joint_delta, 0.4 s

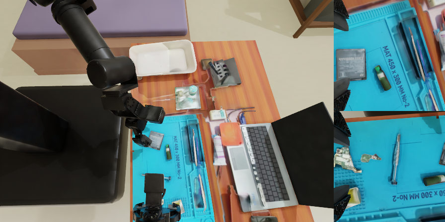R joints -36 -48 86 -81 -6 26 30, 303 -280 54, 2 15 -99, 100 -5 1, 70. L joints -11 13 -59 -75 52 30 39, 294 -14 50, 41 -13 -90, -30 -95 0, 81. Camera 335 -202 714, 1 39 -92, 100 -3 0

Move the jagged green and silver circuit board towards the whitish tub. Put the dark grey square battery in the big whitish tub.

R509481502495500484494501 L491492463517520472518501
